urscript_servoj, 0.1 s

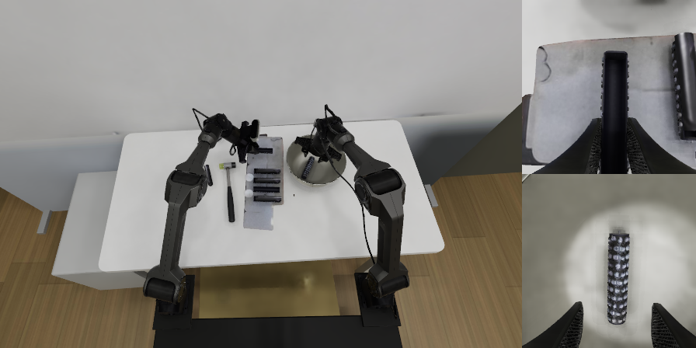R joints 18 124 -99 2 61 43, 449 -162 94, 17 6 -98, -42 -90 -13, 45. L joints -14 147 -127 -37 65 93, 508 48 64, 8 -57 -82, -99 7 -14, 20. Camera -131 38 1007, 49 -1 -87, -3 -100 -1
servoj([0.3178, 2.1620, -1.7232, 0.0404, 1.0641, 0.7457]) # right
rq_move(141) # right
servoj([-0.2479, 2.5587, -2.2243, -0.6422, 1.1372, 1.6203]) # left
rq_move(204) # left

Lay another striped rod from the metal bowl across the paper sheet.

servoj([0.3200, 2.1725, -1.7330, 0.0207, 1.0577, 0.7644]) # right
rq_move(138) # right
servoj([-0.2562, 2.5664, -2.2212, -0.6387, 1.1165, 1.6149]) # left
rq_move(220) # left
